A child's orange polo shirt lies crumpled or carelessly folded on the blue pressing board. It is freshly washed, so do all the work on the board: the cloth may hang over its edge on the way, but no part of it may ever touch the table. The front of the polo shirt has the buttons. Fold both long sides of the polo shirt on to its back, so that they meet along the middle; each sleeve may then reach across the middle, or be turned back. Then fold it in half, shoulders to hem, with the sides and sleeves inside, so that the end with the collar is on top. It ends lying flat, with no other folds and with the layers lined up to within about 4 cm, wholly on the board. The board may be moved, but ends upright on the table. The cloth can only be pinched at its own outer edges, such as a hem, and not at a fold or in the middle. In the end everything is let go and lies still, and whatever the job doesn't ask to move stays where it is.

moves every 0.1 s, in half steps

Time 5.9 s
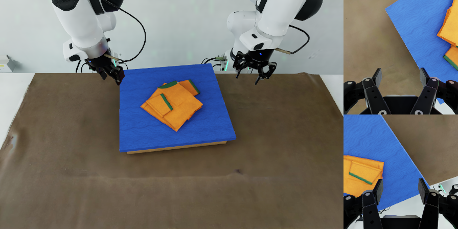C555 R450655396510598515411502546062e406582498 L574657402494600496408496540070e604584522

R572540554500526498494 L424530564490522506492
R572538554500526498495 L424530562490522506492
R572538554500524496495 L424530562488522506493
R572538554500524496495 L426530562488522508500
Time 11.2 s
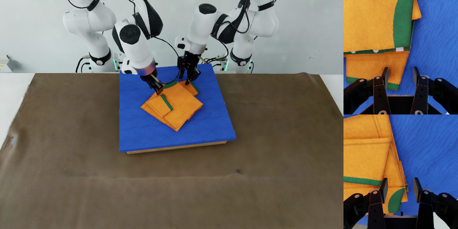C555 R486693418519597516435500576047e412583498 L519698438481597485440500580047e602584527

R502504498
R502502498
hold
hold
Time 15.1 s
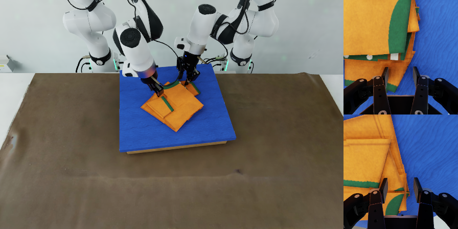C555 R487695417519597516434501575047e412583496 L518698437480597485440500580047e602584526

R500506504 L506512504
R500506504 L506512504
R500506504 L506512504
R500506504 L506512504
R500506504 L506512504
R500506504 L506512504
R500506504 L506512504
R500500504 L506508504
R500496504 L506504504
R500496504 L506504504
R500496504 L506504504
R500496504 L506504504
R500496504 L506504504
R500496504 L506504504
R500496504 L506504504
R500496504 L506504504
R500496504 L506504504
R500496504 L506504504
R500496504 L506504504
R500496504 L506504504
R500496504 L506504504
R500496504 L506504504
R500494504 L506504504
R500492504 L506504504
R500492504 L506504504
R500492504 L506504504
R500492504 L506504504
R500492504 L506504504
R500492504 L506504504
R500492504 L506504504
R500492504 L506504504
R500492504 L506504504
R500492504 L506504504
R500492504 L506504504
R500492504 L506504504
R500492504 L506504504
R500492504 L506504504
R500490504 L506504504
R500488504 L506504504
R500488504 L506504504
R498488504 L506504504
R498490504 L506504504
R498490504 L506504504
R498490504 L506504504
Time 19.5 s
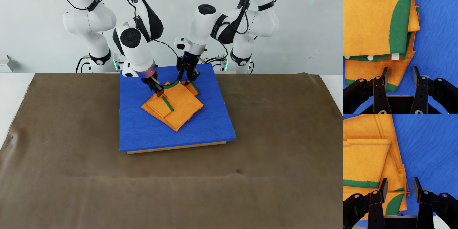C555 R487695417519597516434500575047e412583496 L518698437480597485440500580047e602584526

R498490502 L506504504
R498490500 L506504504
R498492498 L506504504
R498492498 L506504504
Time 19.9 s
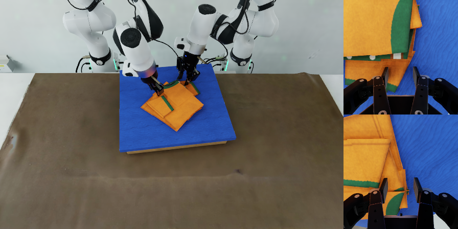C555 R487695418519597517434499575047e412583496 L518698437480597485440500580047e602584526

R498492498 L506504504
R500494498 L506504504
R498494498 L506504504
R498494498 L506504504
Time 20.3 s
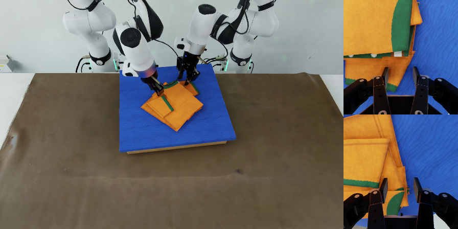C555 R487694418519597517434500575047e412583496 L518698437480597485440500580047e602584526

R498494500 L506504504
R498496500 L506504504
R498496500 L506504504
L506504504
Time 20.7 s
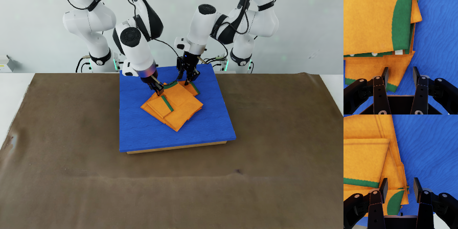C555 R487694418519597517434500575047e412583497 L518698437480597485440500580047e602584526

L506504504
R498500500498500500460 L506504504502500500460
R498500500498500500460 L506504504502500500460
R498502500500500500460 L506504504502500500460
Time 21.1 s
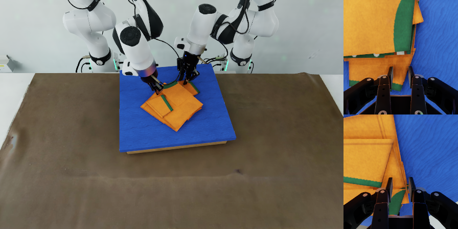C555 R487693417519597516434500575023e412583497 L518698436480597484440500580023e602584526

R498502500500500500469 L506508510502500498470
R498504500500500500485 L510512510502500498484
R498504500500500500488 L510510510502500498488
R498504500500500500488 L510510510502500498488
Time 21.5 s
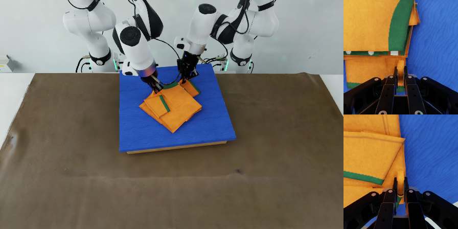C555 R487694418519597517434500575012e412583497 L517698436480597485440500580012e602584526

R500502500500500500488 L510510510502500498488
L510510510
L510510510
L510510510
L510510510
L510510510
L510510510
L510510510
L510510510
L510510510
L510510510
L510510510
L510510510
L510510510
L510510510
L510510510
L510510510
L510510510
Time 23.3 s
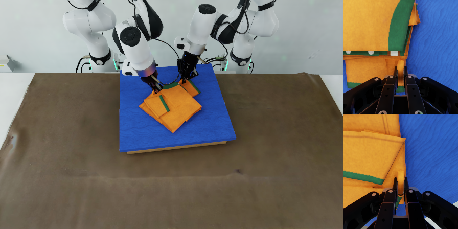C555 R487694418519597517434500575012e412583497 L517698436480597485440500580012e602584526

R500502498500500500514 L510510510
R500502498500500500514 L510510510
R500502498500500500514 L510510510
R500500500498500500506 L510510510
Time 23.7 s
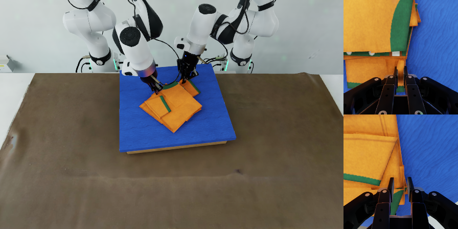C555 R486694418519597517434500575026e412583497 L517698436480597485440500580012e602584526

R502500498 L510510510
L510510510
L510510510
L510510510
L510510510
L510510510
L510510510
R500490502 L510510510
R500482502 L510510510
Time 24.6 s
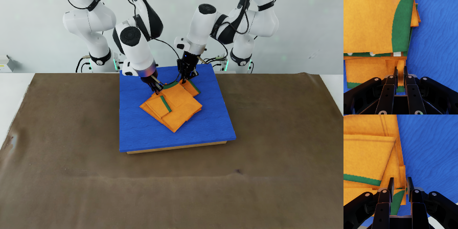C555 R487694417519597516434501575026e412583497 L517698436480597485440500580012e602584526

R498482502 L510510510
R498482502 L510510510
R498486502 L510510510
R498488504 L510510510
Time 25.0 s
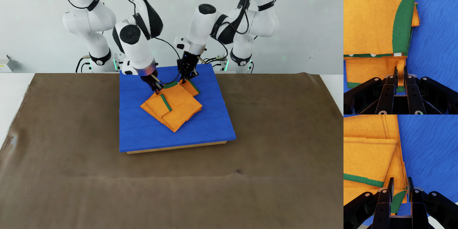C555 R487693417519597515434502575026e412583498 L517698436480597485440500580012e602584526

R498490504 L510510510
R498490504 L510510510
R498492504 L510510510
R498492502 L510510510
R500494500 L510510510
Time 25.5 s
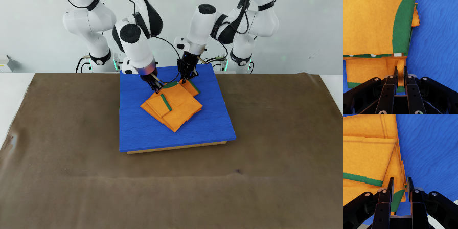C555 R487692418519597515434501575026e412583499 L517698436480597485440500580012e602584526

R500496498 L510510510
L510510510
L510510510
L510510510
L510510510
L510510510
L510510510
L510510510
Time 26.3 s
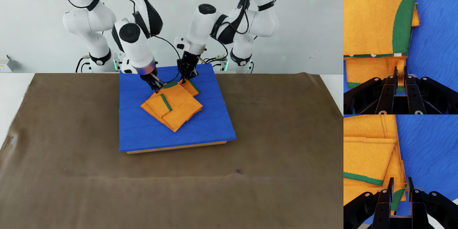C555 R486691418519597516434501575026e412583499 L517698436480597485440500580012e602584526

R502502500502500500474 L510510510
R502502500502500500474 L510510510
R502502500502500500474 L510510510
R502502498500500500489 L510510510
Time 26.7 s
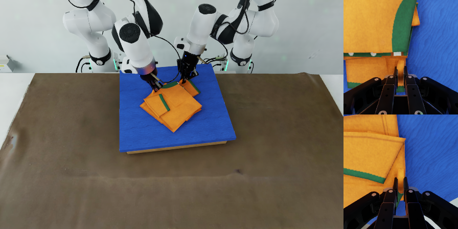C555 R486691418519597516434500575011e412583499 L517698436480597485440500580012e602584526

R502502498500500500489 L510510510
R502504498500500500489 L510510510
R502504498 L510510510
R502504498 L510510510
R502504498 L510510510
R502504498 L510510510
R502502498 L510510510
L510510510
L510510510
L510510510
L510510510
L510510510
L510510510
L510510510
L510510510
L510510510
L510510510
L510510510
L510510510
R498488494498502498490 L508492504500502496490
R496474490496504496490 L506474496496504494490
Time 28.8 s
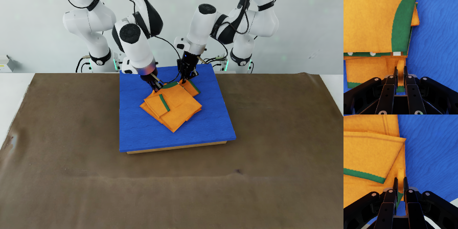C555 R487691417519597516434501575011e412583499 L517698436480597485440500580012e602584526

R491440480490510492490 L501432480490508490490
R485410472484514488490 L497390462484512486490
R479380463476520483490 L494354436472518483490
R477360463473526481490 L494334420465522481490
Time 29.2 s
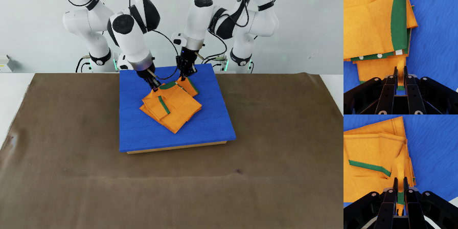C555 R486681410524597507439509579011e410582502 L516688432485597483446506584012e602584526

R480392483478522483490 L500370438470516487490
R480392483478524483490 L504374438468520485490
R481390477475528481490 L506372432464524483490
R479382467473534479490 L508360422458528483490
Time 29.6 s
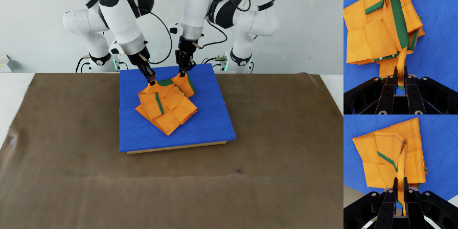C555 R485666404529595494448521583011e408582511 L515675425488596474454517587012e601585527

R477374465471538479490 L506348418458530483490
R477374467471540481490 L512348420458532485490
R481376467470540483490 L516350424458534487490
R485390458472540485490 L538362441462534489490
